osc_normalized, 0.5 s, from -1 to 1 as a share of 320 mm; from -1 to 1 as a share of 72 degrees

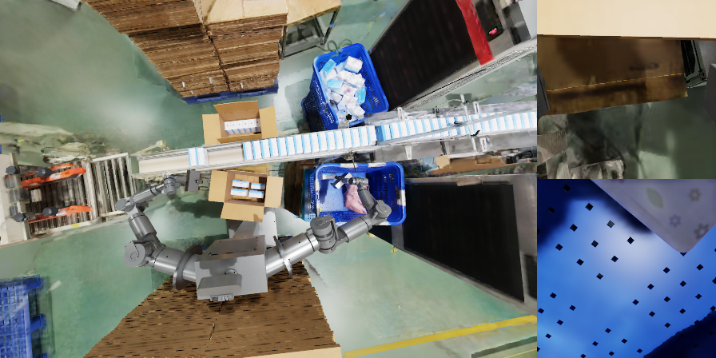R 319 -869 96, 5 0 -100, 58 -81 3, 95. L 416 295 308, -13 -50 -86, -98 19 3, 65. Camera 336 -214 1592, 4 -1 -100, -10 -99 0

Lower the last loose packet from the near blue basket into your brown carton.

[0.000, 0.002, -0.093, 0.000, 0.000, 0.000, -1.00, 0.000, 0.000, 0.000, 0.000, 0.000, 0.000, -0.33]
